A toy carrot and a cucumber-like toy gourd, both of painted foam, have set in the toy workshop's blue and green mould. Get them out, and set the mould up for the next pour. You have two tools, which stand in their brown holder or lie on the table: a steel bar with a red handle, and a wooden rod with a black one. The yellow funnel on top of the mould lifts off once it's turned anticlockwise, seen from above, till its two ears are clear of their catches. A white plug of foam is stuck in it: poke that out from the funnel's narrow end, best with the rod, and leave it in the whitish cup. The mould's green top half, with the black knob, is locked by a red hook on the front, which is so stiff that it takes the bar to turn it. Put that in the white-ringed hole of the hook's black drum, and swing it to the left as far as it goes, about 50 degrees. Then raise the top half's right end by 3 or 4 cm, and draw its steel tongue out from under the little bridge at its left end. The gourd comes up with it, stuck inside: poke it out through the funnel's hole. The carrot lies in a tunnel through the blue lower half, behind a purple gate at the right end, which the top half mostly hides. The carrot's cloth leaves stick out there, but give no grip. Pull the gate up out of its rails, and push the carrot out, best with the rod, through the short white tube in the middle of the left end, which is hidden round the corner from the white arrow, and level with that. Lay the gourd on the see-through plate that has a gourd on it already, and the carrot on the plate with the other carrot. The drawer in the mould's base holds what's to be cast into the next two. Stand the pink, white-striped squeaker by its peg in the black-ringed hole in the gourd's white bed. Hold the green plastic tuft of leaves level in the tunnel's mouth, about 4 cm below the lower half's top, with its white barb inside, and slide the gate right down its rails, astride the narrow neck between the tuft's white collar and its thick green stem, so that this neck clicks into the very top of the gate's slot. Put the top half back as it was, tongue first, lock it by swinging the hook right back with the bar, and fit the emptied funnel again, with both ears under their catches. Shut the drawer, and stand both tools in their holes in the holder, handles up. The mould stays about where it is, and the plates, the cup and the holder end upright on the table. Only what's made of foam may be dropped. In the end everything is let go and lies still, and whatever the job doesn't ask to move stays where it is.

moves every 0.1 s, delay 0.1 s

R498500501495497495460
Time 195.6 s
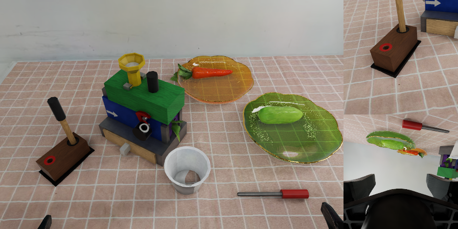C545 R571596295487522597402512484102 L432604292504537593599512491102

R495499502490495490460
R494498503486493486460
R494497504485492484475
R494498505485491482488
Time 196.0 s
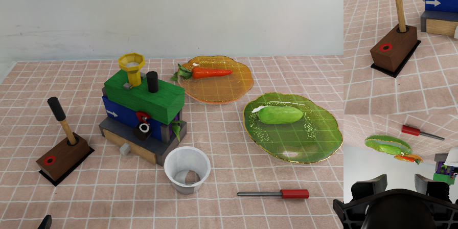C545 R570596295484534593404518477049 L432604292504537593599512491102

R494499506485490482500
R494500507485489483500
R494501508485489483500
R494501509486488483500
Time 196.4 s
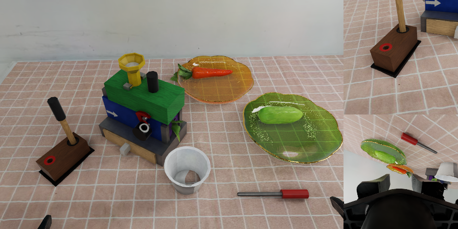C545 R568596297483552584412530463042 L432604292504537593599512491102

R493502510486487484500
R492503510486487486500
R492503510486487486500
R493504511486487487500
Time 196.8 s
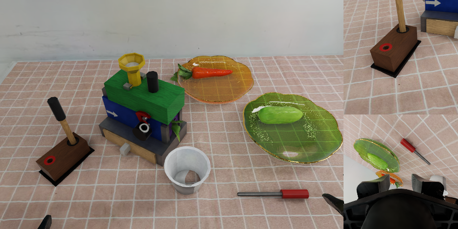C545 R565597300483568571424537446042 L432604292504537593599512491102

R493505511486486487500
R492507512486485487500
R491508512486485487500
R491509512485485487500
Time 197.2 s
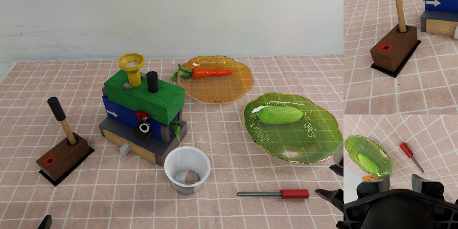C545 R563599304484581557439537430042 L432604292504537593599512491102

R491511512485485487500
R493513512485484487500
R493514511485484488500
R493516511485483488500
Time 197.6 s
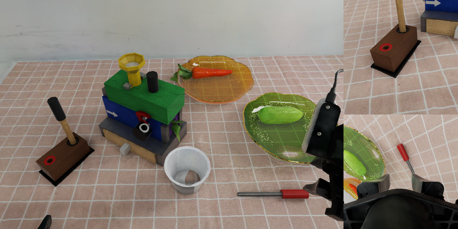C545 R560603308487591539456530416042 L432604292504537593599512491102

R493516511485483489500
R493518511485483489500
R494520510485483489500
R494520509485483490500
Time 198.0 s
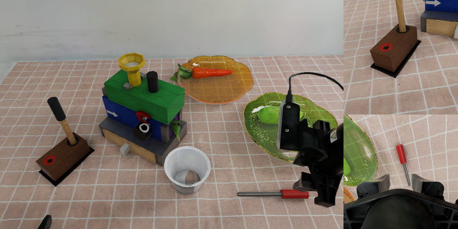C545 R557609312492597521474519405042 L432604292504537593599512491102

R495519507487484491500
R496515505489487493500
R498513503492491495500
R500511501494493496500
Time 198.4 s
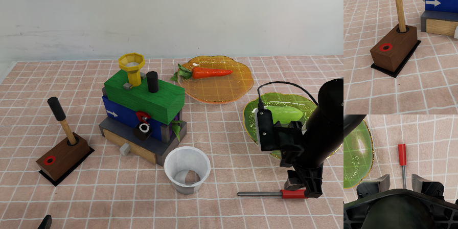C545 R555615315497600508490507401042 L432604292504537593599512491102

R501510500496495497500
R500509500496495497500
R500509501497496498500
R500509502497496498500
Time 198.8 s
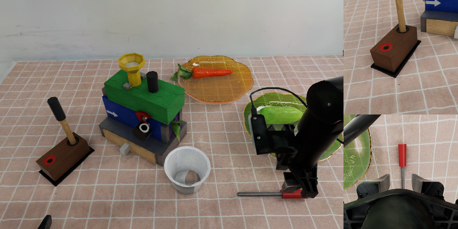C545 R555618315499600503494503400042 L432604292504537593599512491102

R500507502498496498500
R500504501498497498500
R500502501499497498500
hold
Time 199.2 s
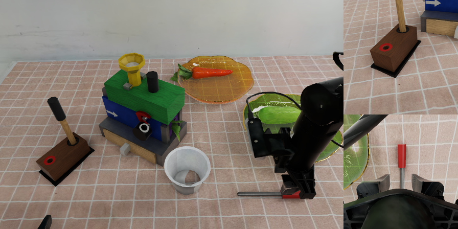C545 R555620315500600501496501400042 L432604292504537593599512491102

hold
hold
hold
hold
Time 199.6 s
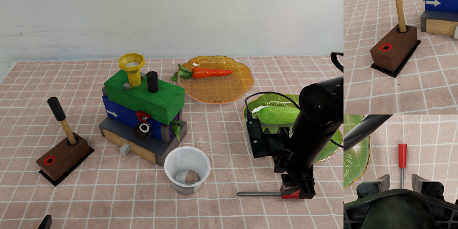C545 R554621315501600501497501400042 L432604292504537593599512491102

hold
hold
hold
R501507500
R501515500
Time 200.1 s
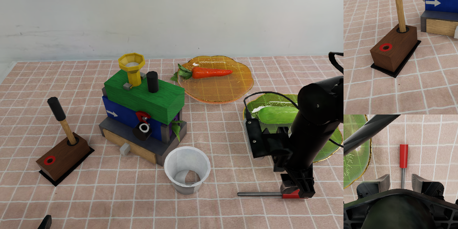C545 R555621316501600501499501400042 L432604292504537593599512491102

R501520500
R501523499
R501516499
R501514499
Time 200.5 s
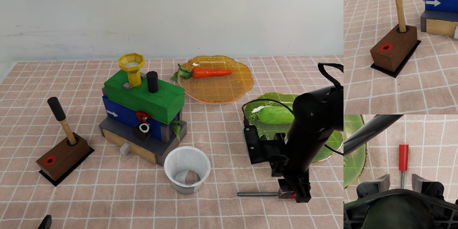C545 R555626315502600500499500400042 L432604292504537593599512491102

R500514499
R501514499
R501511499
R501509499
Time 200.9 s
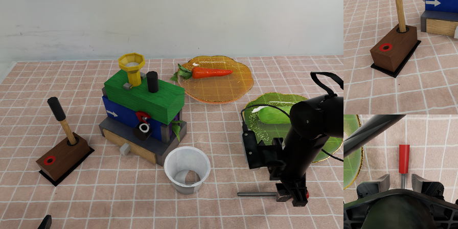C545 R555630315502600500499500400042 L432604292504537593599512491102

R501510498
R501511498
R501511498
R501509498
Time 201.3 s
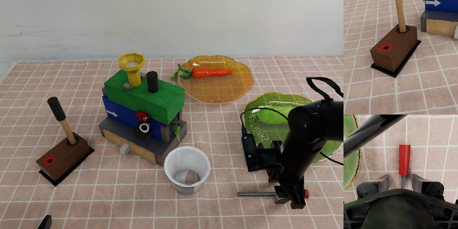C545 R555632316502600500499500400042 L432604292504537593599512491102

R501507498
R501504498
R501503498
R501503498
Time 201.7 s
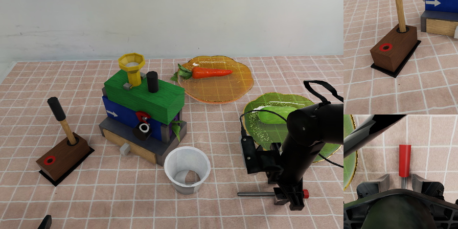C545 R555634316502600500499500400042 L432604292504537593599512491102

R501503498
R501503498
R501502498
R501502498
R501502498
R500502498
R500501499
R501501499
R501501499
R501502499
R500502499
R500502498500501500460
R501501499500501500460
